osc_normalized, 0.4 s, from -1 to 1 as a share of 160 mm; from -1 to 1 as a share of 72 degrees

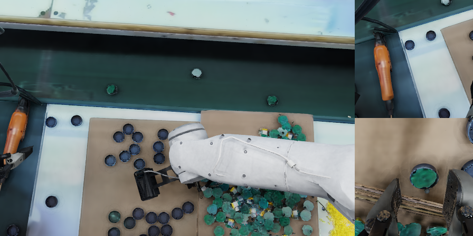R 336 -23 0, -3 6 -100, 93 38 0, 43. L 356 348 210, 77 -22 -60, -29 -96 -3, 120. Camera 229 -13 928, 25 2 -97, 7 -100 0

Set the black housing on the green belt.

[0.001, 0.011, -0.041, 0.042, 0.015, 0.000, 0.27, 0.000, 0.000, 0.000, 0.000, 0.000, 0.000, -1.00]
